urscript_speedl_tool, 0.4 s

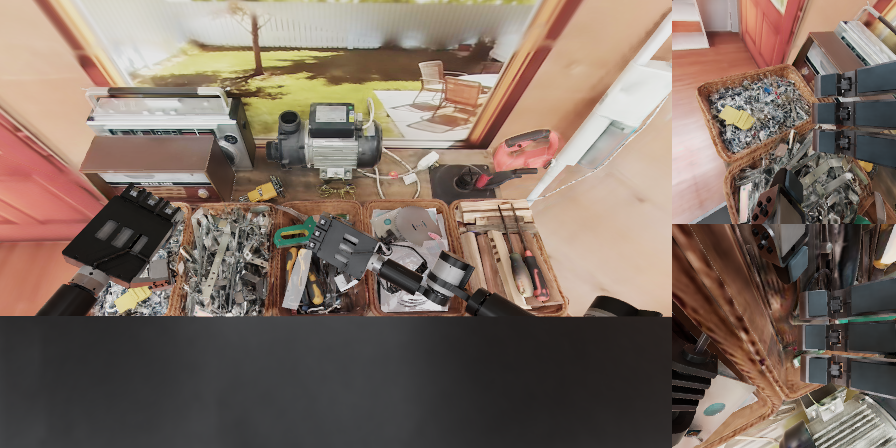R 11 829 339, 24 89 39, 41 28 -87, 17, tips -111 -69 128, -92 -90 121, -68 -108 122, -47 -128 116. L -349 609 238, -38 92 -5, -34 -9 94, 41, tips -112 65 131, -107 111 130, -84 131 131, -61 150 124. Base. Head 0 63. Camera 864, 1 89 45, 100 -1 0

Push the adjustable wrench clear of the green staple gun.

speedl(in_tool([0.006, 0.002, 0.008, -0.02, -0.01, -0.01]), a=5) # right
rq_move(220) # right
set_thumb([0.000, 0.000, 0.000]) # right
set_index([0.000, 0.000, 0.000]) # right
set_middle([0.000, 0.000, 0.000]) # right
set_ring([0.000, 0.000, 0.000]) # right
speedl(in_tool([0.000, 0.000, 0.000, 0.00, 0.00, 0.00]), a=5) # left
rq_move(165) # left
set_thumb([0.000, 0.000, 0.000]) # left
set_index([0.000, 0.000, 0.000]) # left
set_middle([0.000, 0.000, 0.000]) # left
set_ring([0.000, 0.000, 0.000]) # left
set_base([0.000, 0.000, 0.000])
set_head([0.00, 0.00])
